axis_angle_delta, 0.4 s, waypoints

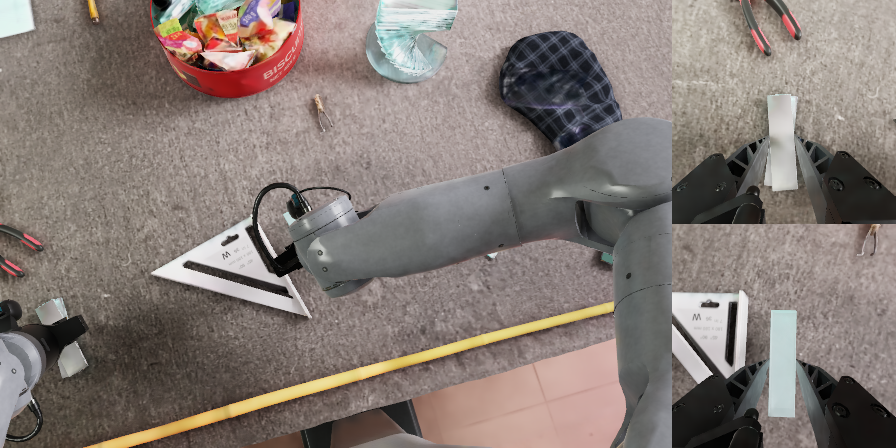R 340 1 34, 25 7 -97, 27 -96 0, 30. L 303 401 19, 26 6 -97, 23 -97 1, 30. Camera 148 17 945, 22 -6 -97, -27 -96 0

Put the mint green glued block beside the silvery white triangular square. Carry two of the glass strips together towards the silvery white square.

right position: -0.1 0.0 -0.1; rotation: 0.36 -0.85 0.38 0.1; gripper: 0.0
left position: 0.0 0.0 0.0; rotation: 0.83 0.07 -0.55 0.1; gripper: 4.7
